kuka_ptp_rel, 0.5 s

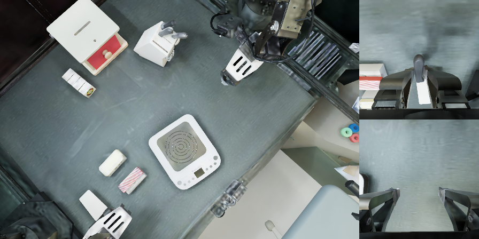R joints 32 -19 52 -20 52 136, -79 -240 89, 19 21 -96, 0 -98 -21, 61. L joints -39 -5 54 11 45 44, -103 280 29, 14 -5 -99, 4 100 -4, 13. Camera -137 24 710, 12 -11 -99, -72 -69 -1

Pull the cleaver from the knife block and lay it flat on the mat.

L: PTP_REL {A1 0.00, A2 0.38, A3 -0.16, A4 0.24, A5 0.03, A6 -0.27}
L: GRIP(0.0)
